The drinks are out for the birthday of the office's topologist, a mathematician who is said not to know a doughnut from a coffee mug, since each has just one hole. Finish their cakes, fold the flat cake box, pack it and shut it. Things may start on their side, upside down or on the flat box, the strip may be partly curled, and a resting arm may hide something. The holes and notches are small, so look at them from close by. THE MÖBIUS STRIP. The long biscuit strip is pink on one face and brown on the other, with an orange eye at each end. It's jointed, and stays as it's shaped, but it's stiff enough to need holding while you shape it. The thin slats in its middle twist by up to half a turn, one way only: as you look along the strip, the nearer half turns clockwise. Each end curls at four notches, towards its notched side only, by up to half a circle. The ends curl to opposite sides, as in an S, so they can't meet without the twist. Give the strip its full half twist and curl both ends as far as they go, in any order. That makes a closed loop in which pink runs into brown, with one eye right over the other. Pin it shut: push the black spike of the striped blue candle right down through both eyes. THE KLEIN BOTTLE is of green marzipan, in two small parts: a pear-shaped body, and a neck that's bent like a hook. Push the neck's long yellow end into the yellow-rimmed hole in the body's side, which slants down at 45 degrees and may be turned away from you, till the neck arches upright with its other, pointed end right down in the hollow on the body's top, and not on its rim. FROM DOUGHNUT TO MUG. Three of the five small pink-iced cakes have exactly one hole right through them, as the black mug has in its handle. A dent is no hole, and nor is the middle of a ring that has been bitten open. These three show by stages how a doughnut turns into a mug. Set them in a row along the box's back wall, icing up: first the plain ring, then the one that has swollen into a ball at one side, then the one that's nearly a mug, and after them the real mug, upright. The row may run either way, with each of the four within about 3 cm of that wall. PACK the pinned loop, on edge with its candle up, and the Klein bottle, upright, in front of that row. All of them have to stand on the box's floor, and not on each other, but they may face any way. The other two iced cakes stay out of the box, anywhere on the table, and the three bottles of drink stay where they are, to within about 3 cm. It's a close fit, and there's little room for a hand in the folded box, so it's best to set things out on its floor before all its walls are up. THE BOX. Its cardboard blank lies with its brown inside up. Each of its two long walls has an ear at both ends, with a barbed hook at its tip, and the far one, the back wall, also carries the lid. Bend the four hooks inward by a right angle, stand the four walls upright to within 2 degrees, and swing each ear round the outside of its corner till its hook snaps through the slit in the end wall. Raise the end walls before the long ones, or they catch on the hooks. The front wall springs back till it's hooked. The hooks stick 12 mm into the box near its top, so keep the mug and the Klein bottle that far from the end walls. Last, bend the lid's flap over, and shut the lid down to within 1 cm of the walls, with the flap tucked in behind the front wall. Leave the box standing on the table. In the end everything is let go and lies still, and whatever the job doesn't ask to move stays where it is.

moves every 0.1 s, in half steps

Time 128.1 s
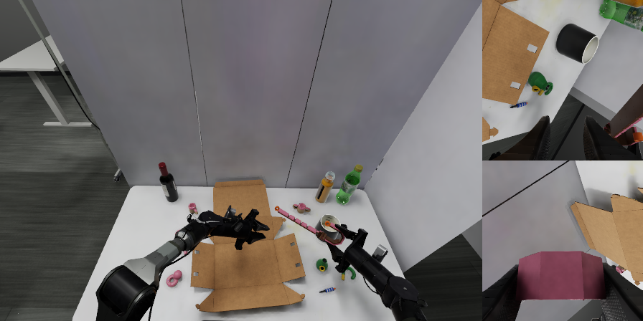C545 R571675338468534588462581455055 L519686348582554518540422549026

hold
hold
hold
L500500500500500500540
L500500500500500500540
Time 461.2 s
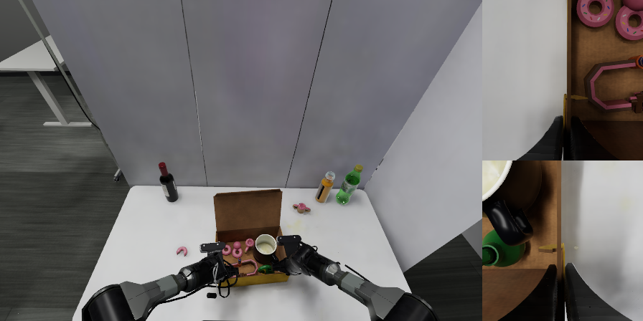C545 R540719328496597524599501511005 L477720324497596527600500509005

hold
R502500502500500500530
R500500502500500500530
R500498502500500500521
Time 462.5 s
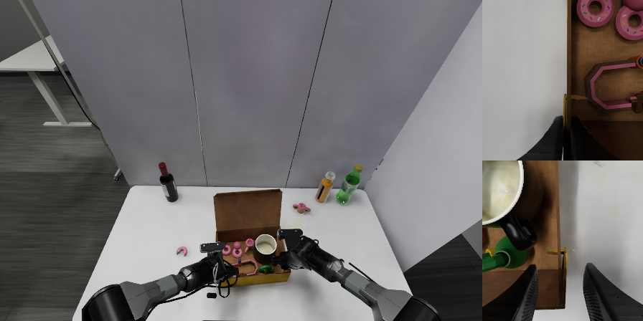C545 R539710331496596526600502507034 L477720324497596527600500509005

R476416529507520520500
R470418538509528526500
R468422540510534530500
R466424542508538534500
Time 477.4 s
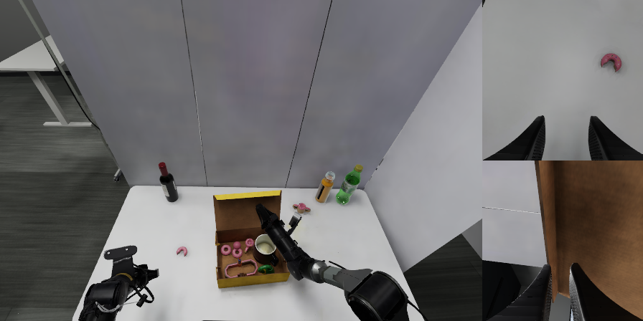C545 R513676365449485585500599517013 L420690318489583554598500519033

L488490497510500503500
L488492497510500501500
L490492497510500501500
L492492500510500501500
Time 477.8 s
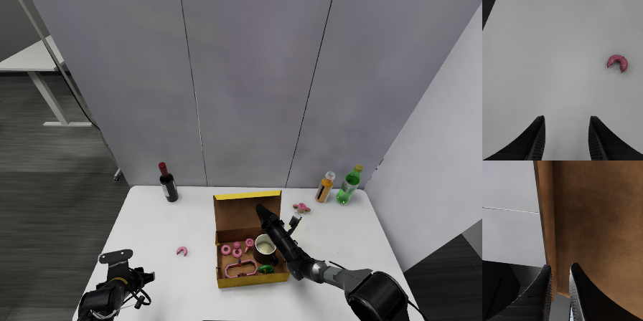C545 R513676365449486585500599517013 L417689316488582556598501520033

L496492504508500502500
L500494506506500500500
L502494506506500500500
L502494506506500500500
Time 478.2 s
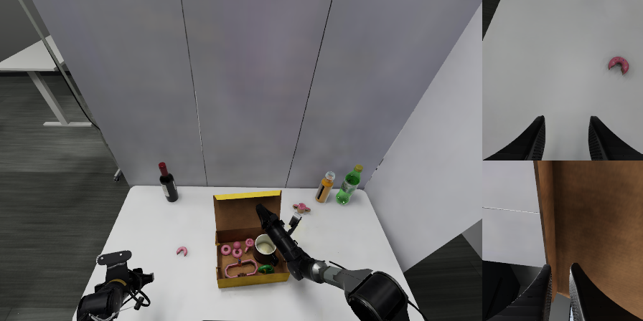C545 R513676365449486585500599517013 L417688316487581557598502520033

L500494506506500500500
L500494506
L500496506
L502496506
L502496506
L502494508
L500494508
L500494506
L500494508
R502486498499500490488 L500494508
R502472496499500480488 L502494508
R502458494500498468500 L502494508
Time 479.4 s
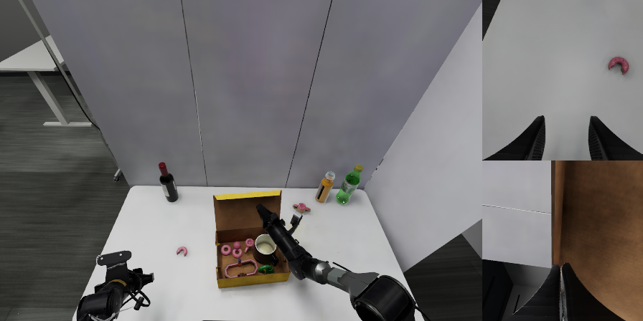C545 R513674364448490585506599516000 L417688316487581557598502520033

R498450496500498460500 L500494508
R498448498501496452500 L500494508
R500450502501496448500 L500494508
R504456504499496448500 L500494508
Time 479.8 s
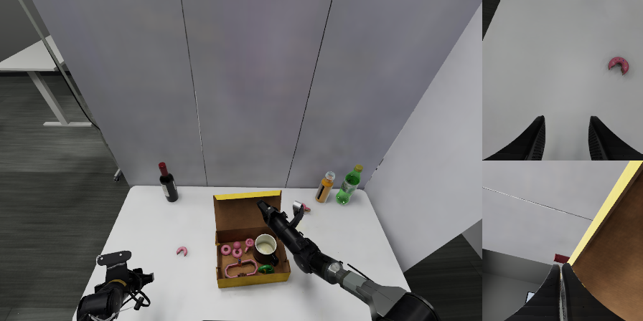C545 R513666363445504584530594516000 L417688316487581557598501520033

R506460506499496448500 L502494508
R511466509499496448500 L502494508
R515468511499496446500 L502496506
R519472513497496446500 L500496504
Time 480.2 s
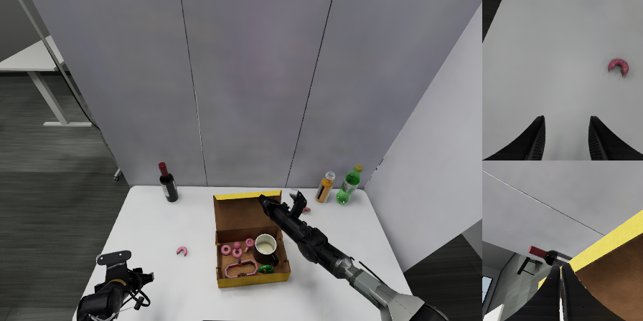C545 R514660364446521582555582515000 L417688316487580558598501520033

R523474515497496446500 L500496504
R525480519495496446500 L500496504
R527484522493496448500 L502496504
R528494528489498451500 L502496504
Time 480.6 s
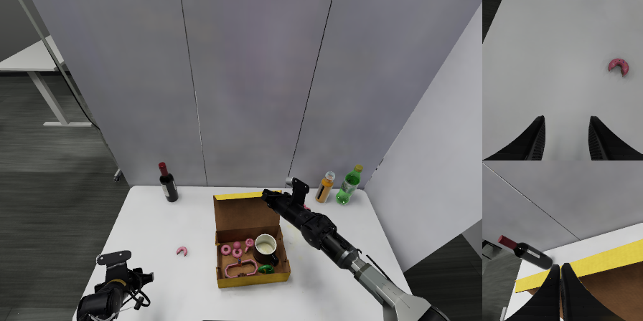C545 R517656366452537580576563516000 L417688316487580558598502520033

R528508534487498451500 L502496504
R529522546485498449500 L502496504
R527530555483498449500 L502496504
R522542567481498453500 L502496504
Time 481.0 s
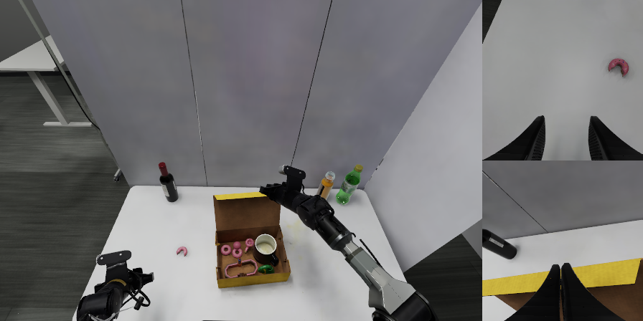C545 R521658373463555575589543513000 L417688316487580558598502520033

R516552573482500459500 L502496504
R513542555488500473500 L502496504
R507546550487500481500 L500498504
R503544548487500485500 L500498504
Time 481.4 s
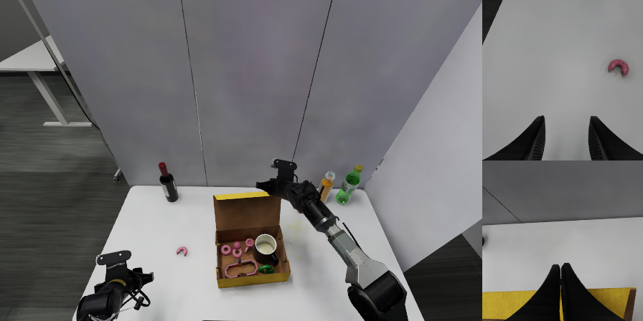C545 R521665382471566569595529511000 L417688316487580558598502520033

R500538544487500489500
R498540536486498493500 L502498502
R498534530486498497500
R495530526486498499500
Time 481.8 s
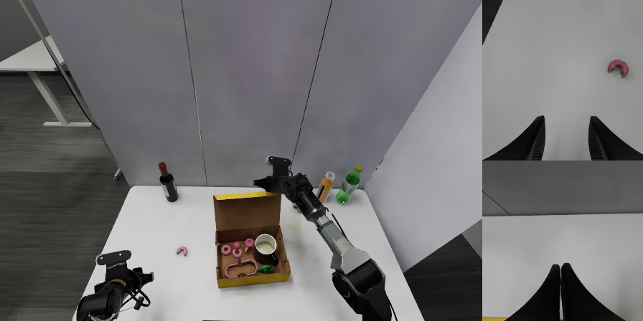C545 R520671387473572564596526511000 L417688316487580559598502520033

R497528522488498499500
R501520514492500498500
R501516514494500498500
R501514514494500500500
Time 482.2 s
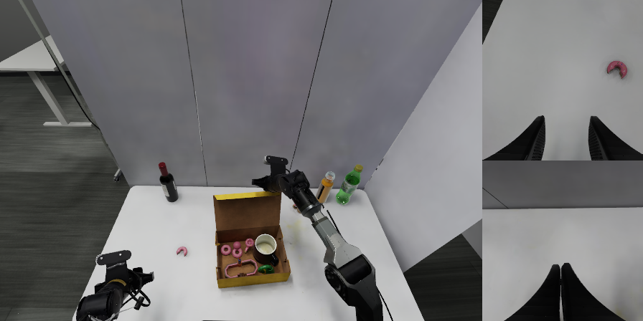C545 R519674389473575560596525511000 L417688317487580559598501520033

R499516516492500500500
R501518516492500500500
R501520514492500498500
R503514510
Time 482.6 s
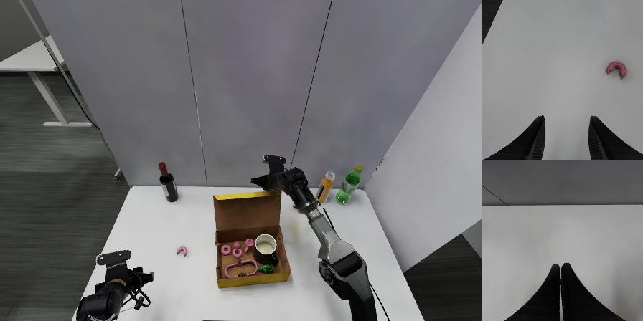C545 R519676391473578557596525511000 L417688317487579559598501520033

R504510508
R504504506
R504502506
R504504506
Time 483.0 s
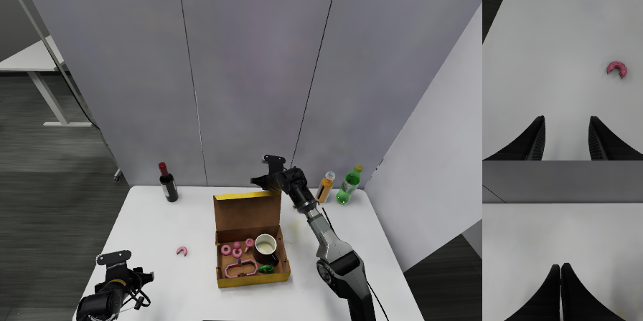C545 R519676391473578556596525511000 L417688317487579559598501520033

R506504506
R504504506
R506504506
R506504506
R504504506
R504504506
R504504506
R504504506
R503508490
R502512472
R501508452498502502500
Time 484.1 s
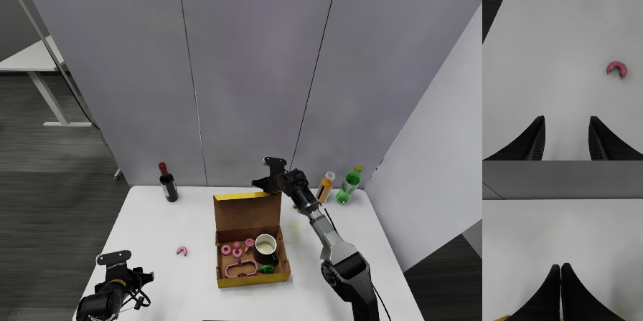C545 R520677388473578556596525511000 L417688317487579559598501520033

R502502438496502500500
R502506422492502498500
R503512414490500495500
R503520410490500495500
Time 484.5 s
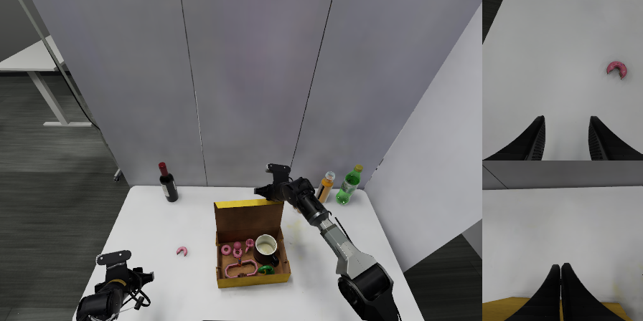C545 R521674377473578556596525512000 L417688317487579559598501520033

R503526408488500493500
R503534408488502493500
R505540410488502493500
R507546411488502493500
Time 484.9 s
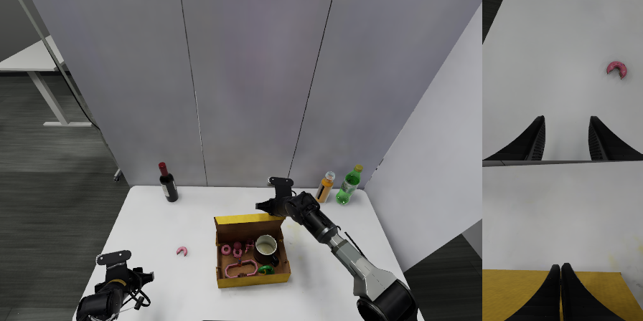C545 R522676363474581553597523512000 L417688317487579559598501520033

R509552413488502493500
R511558417486500493500
R515562419483500491500
R514566423481500491500
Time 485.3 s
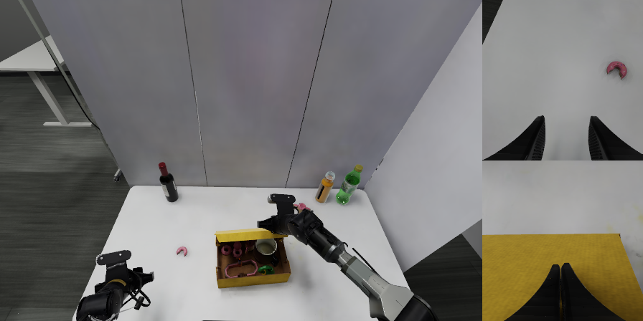C545 R523682349475584549597521513000 L417688317487579559598501520033

R514568431481502491500
R511554451486502493500
R512550459486502493500
R510548465486502493500
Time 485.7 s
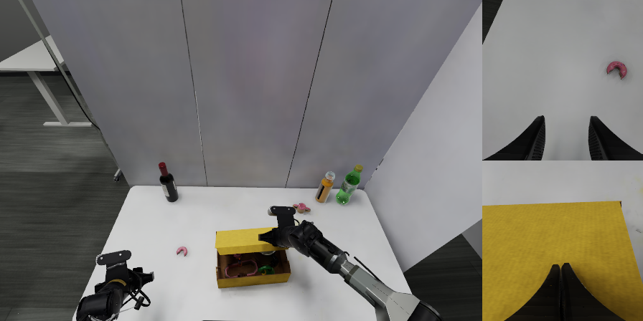C545 R524688342477587544597520512000 L417688317487579559598501520033

R510550465486502493500
R508546467488502495500
R507540474488502495500
R507538478488502495500
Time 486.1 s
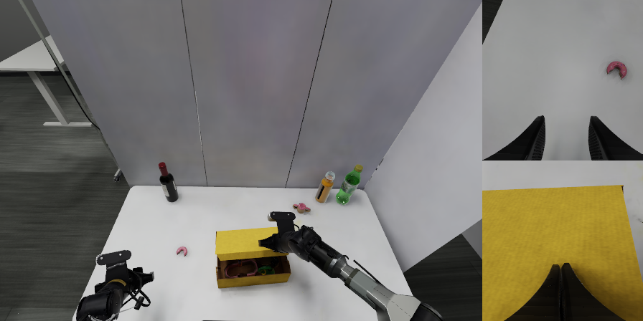C545 R524692339477588542597519513000 L417688317487579559598501520033

R507536478488502495500
R509540475488502495500
R509544473486502495500
R509546473486502495500
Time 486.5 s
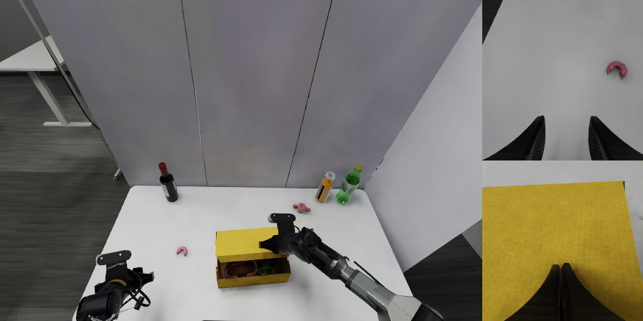C545 R524693338477588541597520513000 L417688317487579559598501520033

R507546474486502495500
R507540478486502495500
R507534480488502493500
R507532482488502493500
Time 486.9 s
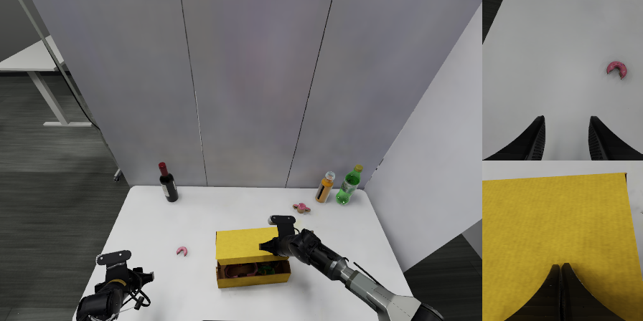C545 R524695337477589540597520512000 L417688317487579559598501520033

R507530482488502495500
R507530484490502495500
R507530484490502495500
R507530484488502495500
R507530482488502493500
R507530482488502493500
R507530484490502495500
R505530484490502495500
R505530484490502495500
R507530484488502493500
R509538477486502493500
R509548473486504493500
R506558472484504493500
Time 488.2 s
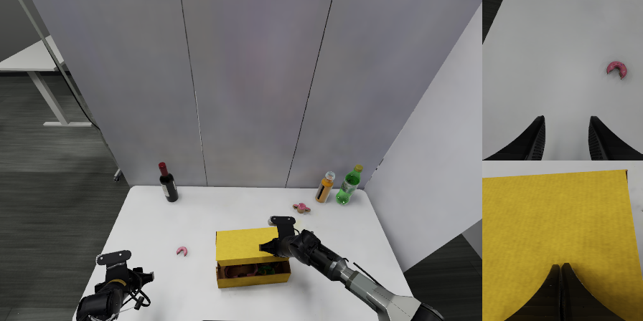C545 R524696337477589539597520512000 L417688317487579559598501520033

R508564467482504493500
R508558471482502493500
R509560473482502493500
R509558475482502493500
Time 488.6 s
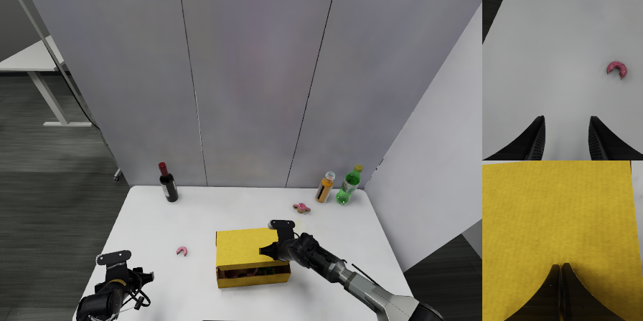C545 R524699335477590537597521511000 L417688317487579559598501520033

R509558477482502493500
R509556477484502493500
R509556479484502493500
R509556479483502491500
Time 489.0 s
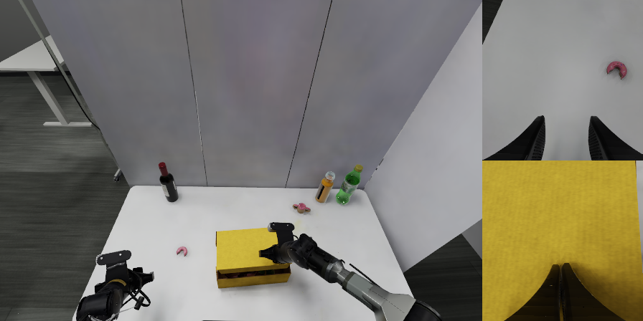C545 R524703334477591534597521511000 L417688317487579559598501520033

R509556479483502491500
R509548481486502493500
R509542483488502493500
R509538485488502493500
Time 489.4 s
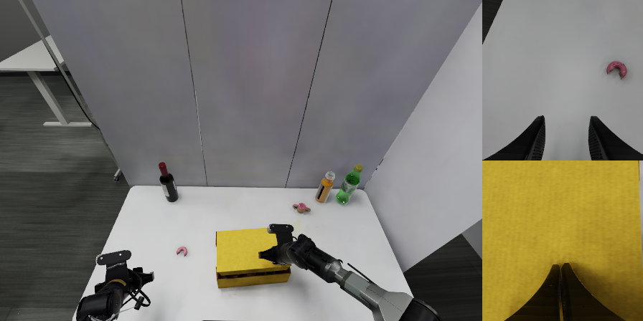C545 R524705333477592533597520511000 L417688317487579559598501520033

R509538485488502493500
R509538485488502493500
R509536485488502493500
R509536485488502493500
R509536485488502493500
R507536484488502493500
R507536484488502493500
